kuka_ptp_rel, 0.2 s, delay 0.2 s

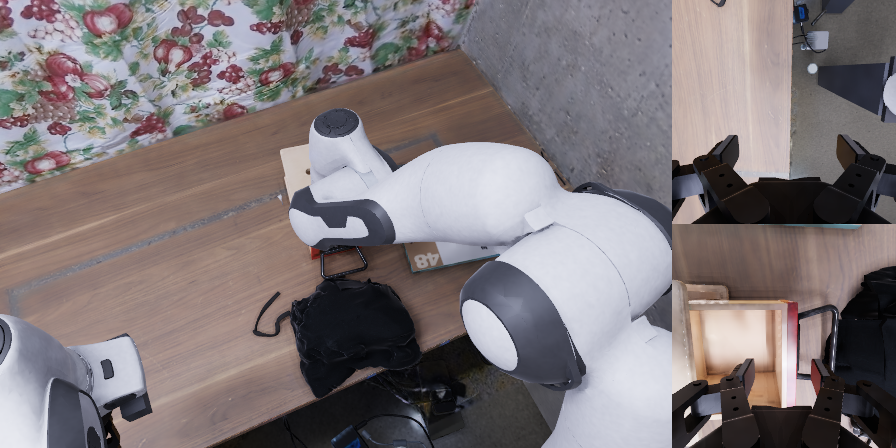R joints 2 21 6 -120 -3 140 63, 579 -176 110, 0 1 -100, -99 16 0, 51. L joints 1 -41 0 -153 1 112 45, 326 257 314, 0 1 -100, -100 0 0, 85. Camera 105 37 1043, 45 -20 -87, -41 -91 0

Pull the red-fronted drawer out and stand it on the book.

R: PTP_REL {A1 0.10, A2 0.69, A3 -0.07, A4 0.00, A5 -0.12, A6 0.70, A7 0.13}
